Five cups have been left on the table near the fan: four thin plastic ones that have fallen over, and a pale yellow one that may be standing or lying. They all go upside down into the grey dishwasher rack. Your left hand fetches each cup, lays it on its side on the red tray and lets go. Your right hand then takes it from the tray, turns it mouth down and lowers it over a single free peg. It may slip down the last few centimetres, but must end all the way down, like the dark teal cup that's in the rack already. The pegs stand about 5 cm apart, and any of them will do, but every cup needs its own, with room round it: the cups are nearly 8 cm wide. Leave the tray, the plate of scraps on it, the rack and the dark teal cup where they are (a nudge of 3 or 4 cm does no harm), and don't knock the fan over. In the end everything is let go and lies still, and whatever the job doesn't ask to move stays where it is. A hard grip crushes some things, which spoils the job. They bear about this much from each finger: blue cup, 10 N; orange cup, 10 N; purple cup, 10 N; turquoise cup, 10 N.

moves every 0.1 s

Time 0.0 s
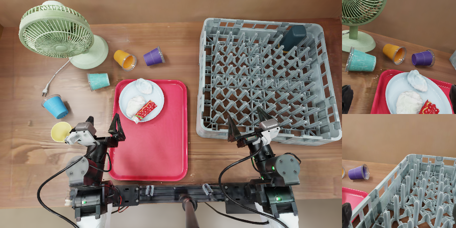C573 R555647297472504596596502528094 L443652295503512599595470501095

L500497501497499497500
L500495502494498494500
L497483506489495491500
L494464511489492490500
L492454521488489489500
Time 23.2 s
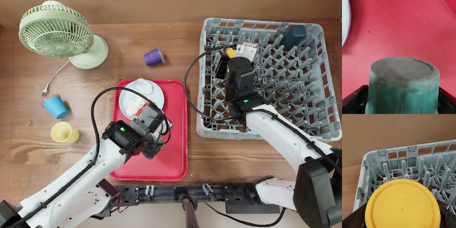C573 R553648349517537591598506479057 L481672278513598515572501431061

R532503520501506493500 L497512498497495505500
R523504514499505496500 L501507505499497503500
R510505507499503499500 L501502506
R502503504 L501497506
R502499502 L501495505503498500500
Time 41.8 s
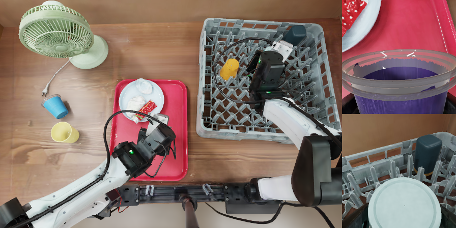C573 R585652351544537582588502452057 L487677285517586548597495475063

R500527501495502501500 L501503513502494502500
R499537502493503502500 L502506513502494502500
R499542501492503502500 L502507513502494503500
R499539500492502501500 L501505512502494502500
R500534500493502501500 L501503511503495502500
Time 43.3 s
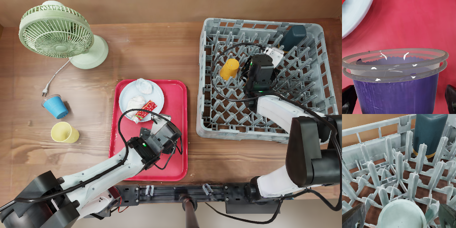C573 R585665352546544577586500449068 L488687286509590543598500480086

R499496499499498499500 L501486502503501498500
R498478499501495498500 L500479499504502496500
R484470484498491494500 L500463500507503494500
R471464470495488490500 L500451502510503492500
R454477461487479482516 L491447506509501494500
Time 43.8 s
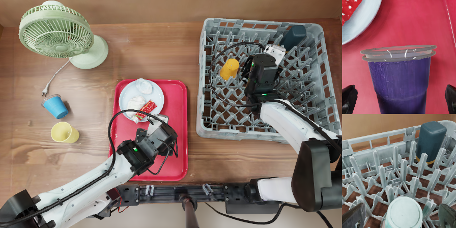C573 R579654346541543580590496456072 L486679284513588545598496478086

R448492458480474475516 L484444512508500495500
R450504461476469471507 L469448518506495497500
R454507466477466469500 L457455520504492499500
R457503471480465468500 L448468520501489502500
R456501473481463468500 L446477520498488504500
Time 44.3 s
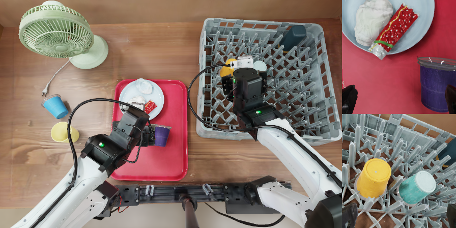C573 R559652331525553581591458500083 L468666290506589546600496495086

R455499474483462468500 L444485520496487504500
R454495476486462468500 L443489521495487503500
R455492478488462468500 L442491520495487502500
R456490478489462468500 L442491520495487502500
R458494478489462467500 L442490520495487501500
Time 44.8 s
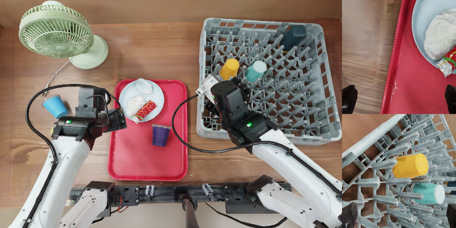C573 R541653318510564576555432550083 L441665297491593535597500523086

R458497478490462466500 L442490520495487500500
R458499477491462466500 L441490520495486500500
R458501478491462466500 L440490521496486499500
R459501478492461466500 L440491521496485499500
R459500478494461467500 L440491520497485498500
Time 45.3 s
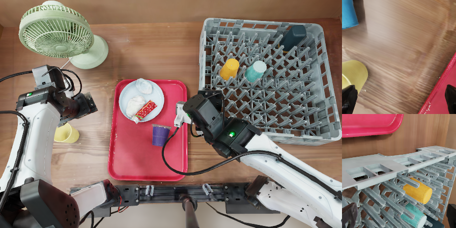C573 R524653306500572569493431572083 L415665304487597521588501547086

R459499477495460467500 L444491519498485498500
R459499477496460467500 L446491518498485498500
R459500477497460467500 L452491517499489498500
R459501476498460467500 L454492517500491499500
R460504476498460468500 L460493514500494499500
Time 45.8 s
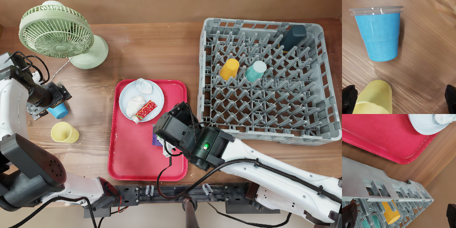C573 R507653295494577564434449556083 L394665310488598514577500563086

R461506477499460468500 L463495513500496499500
R461511477499463470500 L470498511
R460516475499465471500 L474501510500500500500
R463526477498472474500 L484504507499501499500
R468534479498477477500 L490506505498502499500
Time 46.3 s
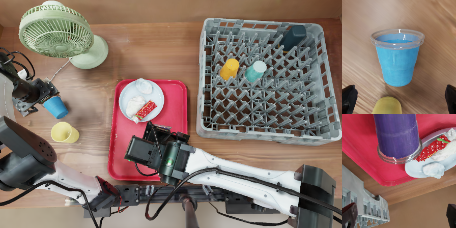C573 R491659284494581559405478520083 L383669313491599511575499567086

R478537487497487483500 L494504504
R485536493497494488500 L494501506
R491527499498499493500 L494496505
R493520500499500495500 L494494504
R495512500499500496500 L495493504
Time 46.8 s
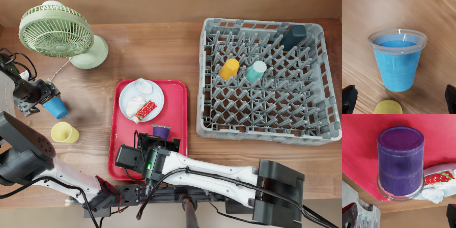C573 R488670281501583556401491514083 L383671313493599509575500566086

R495507501 L495493504
R496505501 L495493504
R497505500 L495493504
R498505500 L495493503
R498505500 L496494503
R498505500 L496494503
R498505500 L496494503
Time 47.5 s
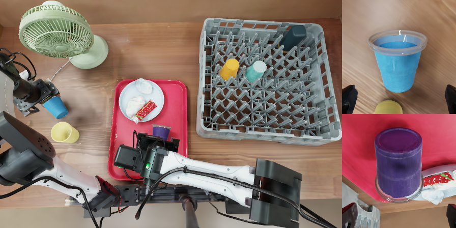C573 R487670281501583556401491514083 L383671314492599510575499566086

R498505500 L496494503
R499505500 L496494503
R500503500 L497495502
L498497501
L499498499
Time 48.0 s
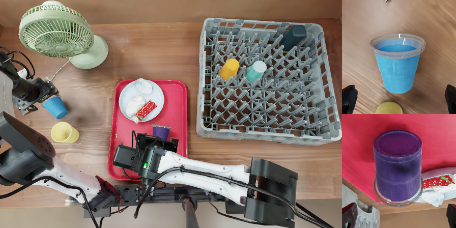C573 R487671281502583556401492514083 L382670315491599511576499565086

L499498499
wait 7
R499507500 L499508500499498499500
R498514500500500498500 L499517501497497498500
R500525500499500495500 L500532501495497496500
R500533500498501493500 L500542501493497495500
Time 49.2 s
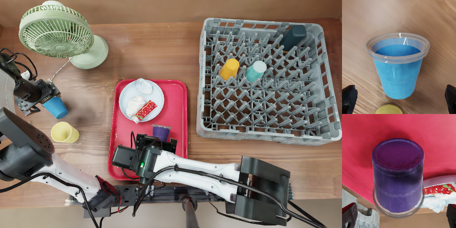C573 R486676281505583556401497514083 L382676315494600507576500565086

R500535500498501493500 L501544500493497495500
R500533500498501494500 L502543499493497495500
R499524500499501497500 L502533499495497496500
R499518500499501499500 L502526498496497497500
R499509500500501500483 L501515500498499498484
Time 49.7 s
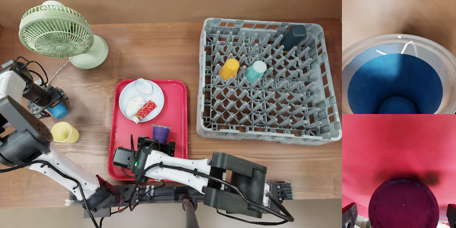C573 R487688281512583554401506514079 L383690314501600498575501566083

R500505500500501500483 L501508501499500499484
R500502500500501501480 L500504501500500500481
R500501500500502501488 L500502501500500500488
R500501500500501501494 L500502501500500500494
L500502501
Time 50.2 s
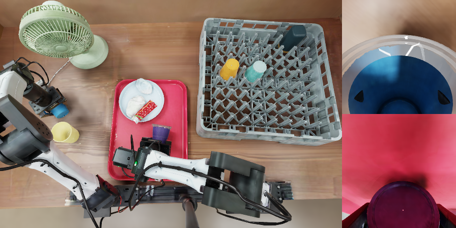C573 R487688281513583554401506514057 L383691314501600498575501566062

L500502501
L500502501
R501485500501500502500 L501489501502500501500
R501469500501498504500 L501477500504500502500
R502443502501500508500 L504461501505501504500
R501419505502502514500 L507445503507502505500
R503416510501512523500 L521439498508505505500
R509426512500522529500 L534443493507508504500
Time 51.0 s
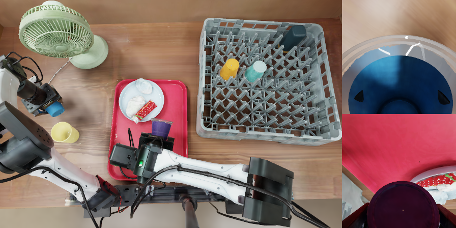C573 R488666282505583555402494518057 L385677312499600501576500565062

R521452512497530529500 L551454488506513503500
R527471510496534529500 L561468482504516502500
R527478509495534530500 L565480479504518501500
R528482509496534531500 L566487478505518500500
R528484511497534533500 L567493478506519500500
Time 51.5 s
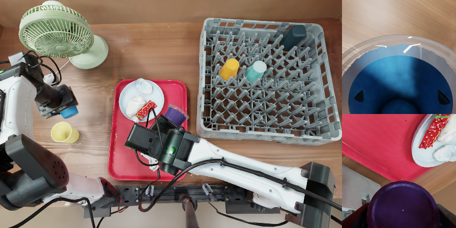C573 R496652288496584555425461554057 L408665306496600508588499547062

R530487511497534533500 L568497478506519499500
R532490511497533532500 L568501476505518498500
R532492512497532533500 L567503476504517497500
R533495512497531533500 L566504476504517497500
R534497512498531533500 L566505477504516497500
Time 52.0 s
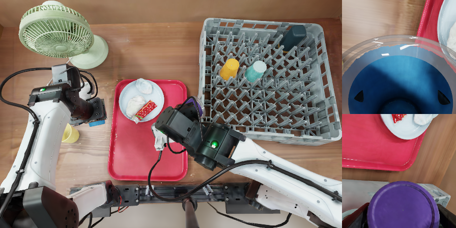C573 R508646296485578561475437574057 L435665298500599514598497520062

R534500512498530534500 L565505476504516496500
R534501513499529534500 L564505475503515496500
R534502513499528534500 L562506475503514496500
R533503513500527534500 L560506475502513496500
R534504513501525535500 L554508476501511497500
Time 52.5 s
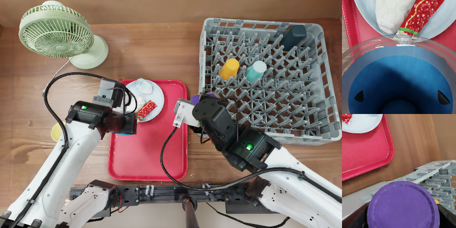C573 R521643304478565573533434568057 L462665291508598518599493492062

R534504513501524536500 L550509478500510498500
R534504513502523536500 L544512480499507499500
R533504513503522537500 L540514482498505500500
R533506513504520537500 L535516485497502501500
R534506514505519537500 L531515489
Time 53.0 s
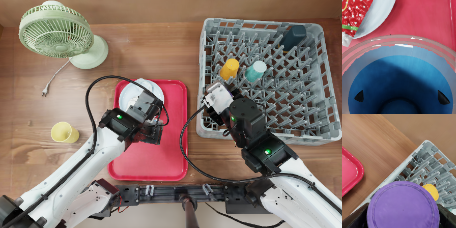C573 R535641314479544587579455541057 L481668285513598516597491477062

R533509514505516536500 L524515493498498503500
R532512514505514534500 L519515496499497503500
R531518513503511530500 L511514499499497504500
R530522514502508527500 L506513500499497504500
R528530512498505521500 L503510502499497502500
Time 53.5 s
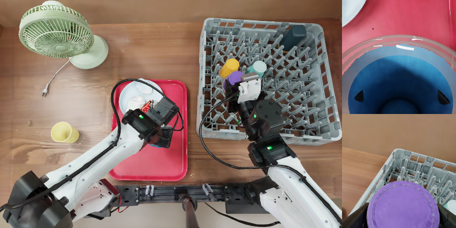C573 R551642323487525596598486517057 L486675283508599510597494478062

R525534510495502517500 L502508504499498500500
R515538502491499511500 L502504504
R507541496488498508500 L502501502
R497521497493497505500 L502499502
R494502502499497504500 L502499502
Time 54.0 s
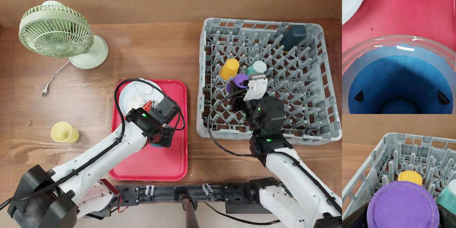C573 R556652326488532594599498513057 L487676283507599509598495478062

R495495502501498503500 L502499502
R496493502502498502500 L502499502
R497491502503498502500 L503499502
R497491502503498502500 L503499502
R497491501503498502500 L502499501
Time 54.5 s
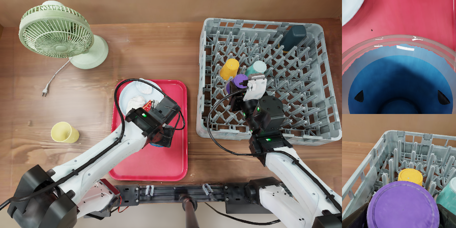C573 R556653326488533594599498513057 L487676283507599509598495478062

R497491501503498502500 L502499501
R497491501503498502500 L502499501
R497491501503498502500 L502499501
R496491501503498502500 L502499501
R497491501503498502500
R497492501502498502500
R497492501502498502500
R497492501502498502500
R497492501502498502500
R497493501502498502500
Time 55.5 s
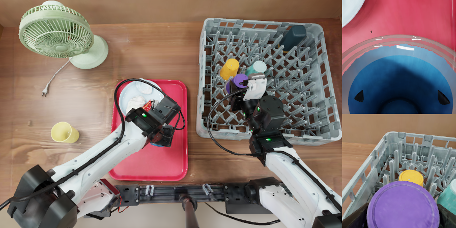C573 R556653326487532594599498514057 L487676284508599510598495479062

R498493501502498502500
R498493501
R498493501
R498493501
R498493501
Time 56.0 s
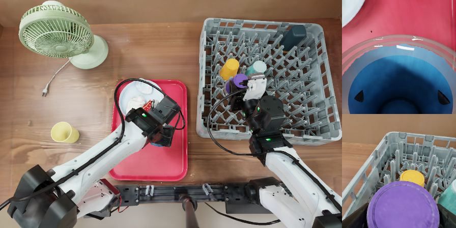C573 R556653326487532594599499515057 L487676284508599510598495479062

R498493501
R498493500
R499494500
R500495500
R500496500
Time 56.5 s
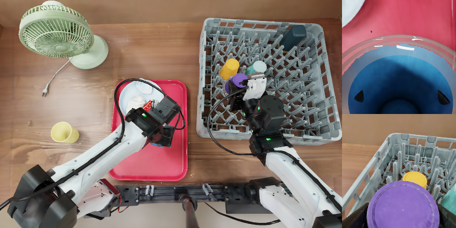C573 R555652326485532594599500516057 L487676284508599510598495479062

R500496500
R501496500
R502501501500501499500 L500503500499500501500
R503505503499501499500 L499507501499500502500
R503514505496501499500 L499514501497500504500
R503523506494501498500 L499522500494500505500
R503528506493501498500 L498528498492500507500
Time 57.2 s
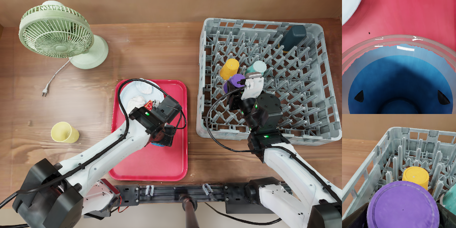C573 R555656328485535592599500516057 L487680284506600507598496479062

R504530505492501498500 L498529498493500507500
R504528503492501498500 L498525498494500506500
R504524503494501498500 L497523498494500505500
R503516502496501498500 L496518497495500505500
R503513501497501498500 L497515497496500504500
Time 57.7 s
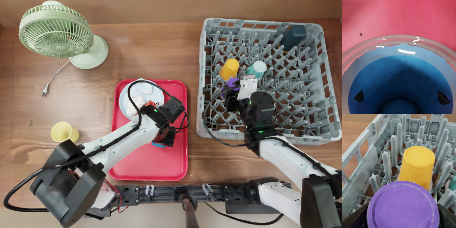C573 R555666329486544589599500516057 L487687284500600501598500479062

R502508500 L498511497497500503500
R501506500499501499500 L498508497497500502500
R502505500499501499511 L497507497497500502524
R502505499499501499511 L498507497497500502524
R502504499499501499506 L498507497497500502513
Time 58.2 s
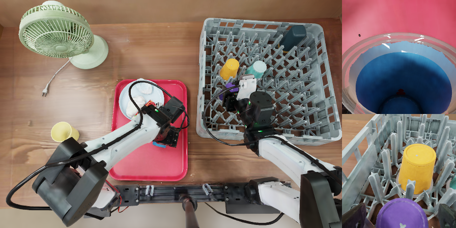C573 R555667329486544589599500516067 L487688284500600501598500479085

R503504499 L498507497498500502500
R503504499 L498506498498500502500
R502504499 L497506498498500502500
R502490498502500500500 L497495497500500500500
R502477498506500501500 L498483496502500498500
R494462492508498497500 L496464496505500495500
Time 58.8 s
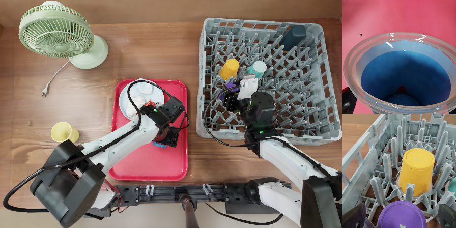C573 R555663329485542590599500516067 L487685284501600502598499479085

R485455487508495493500 L496449498507500493500
R472464479504489483516 L484448498506498491508
R465475476501485474516 L472453498504496489508
R466488475498482466508 L457470492503494486500
R472493478499481463500 L451484488503494483500
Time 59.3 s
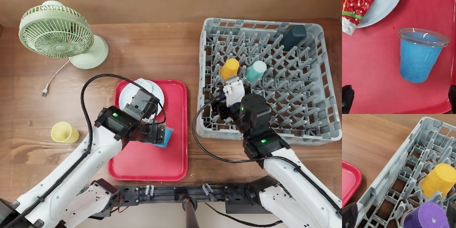C573 R541654320476547585592484535083 L478665284514598513598488488093

R475499482499479461500 L451497485506495483500
R476505483498477460500 L457504486508497484500
R476506483499475460500 L465506488510500487500
R476506483500474461500 L470506491512501488500
R477503483502473462500 L472508491513502491500
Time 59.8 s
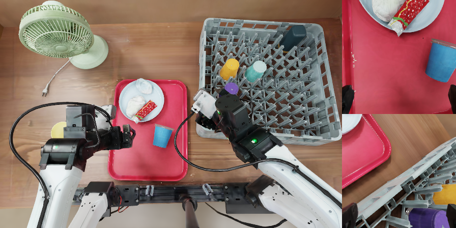C573 R527656309474565571554449567083 L455662282529589536595468502093

R476502483503472463500 L474508492515502493500
R477502483503472463500 L476509493516503496500
R477502484504471463500 L477508495517503497500
R478502485505470464500 L476508496518503500500
R479502485505470465500 L475507497520503502500
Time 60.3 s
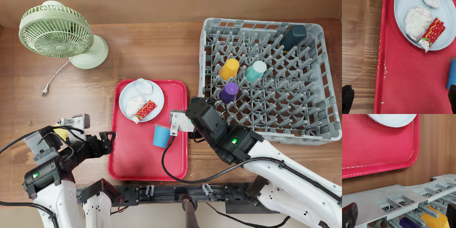C573 R515657301477576561499437578083 L439662281524577560594467505093

R479503485505469465500 L472506498522502505500
R478503485506469466500 L470506498523501508500
R478503485507468466500 L467504499524500513500
R479503485507468466500 L466503500524498517500
R479504486507467466500 L469504500521498517500
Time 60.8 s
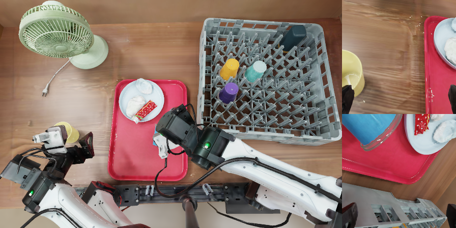C573 R504658292484582555444446563083 L418661281500558582599486510093

R479504487508467467500 L473507499517498515500
R480505487508467468500 L478511499512499510500
R482506487508468468500 L481515498508499505500
R482508487507471470500 L479513499505500503500
R481510488507474472500 L476509499504500503500
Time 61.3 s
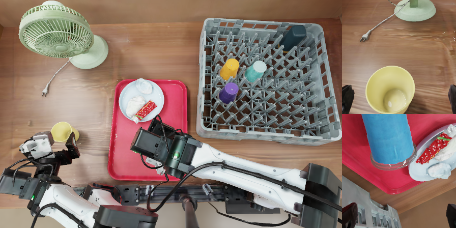C573 R493660285490583554410470531083 L402661281483543588599506516093

R482517488506478475500 L481509499503502501500
R483522488505482477500 L486508500502503500500
R490525492503489482500 L492508501501505500500
R495526496502495487500 L496507502500505501500
R500520500502499491500 L500508501500505501500
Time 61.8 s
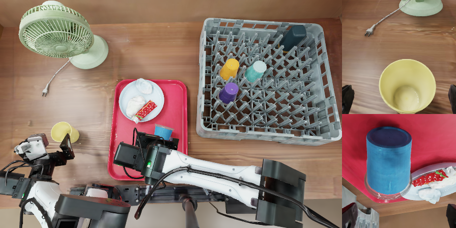C573 R486669281498584554402489515083 L397666280485544588599504515093

R501515502503500493500 L501507501500505501500
R501508502503500495500 L501504501501504501500
R502504502503500497500 L501501501502503501500
R502502502503500497500 L501499501502502501500
R502502501503499497500
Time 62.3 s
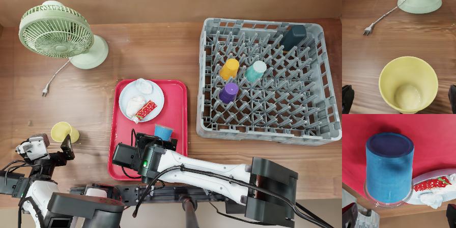C573 R486671281500584554402491515083 L397668281486545588599505513093

R503502501503499497500 L502500501
R503503501503499497500 L502500501
R503503501503499496500 L502500501
R504503501503499496500 L502500501
R504503501503499496500 L502500501
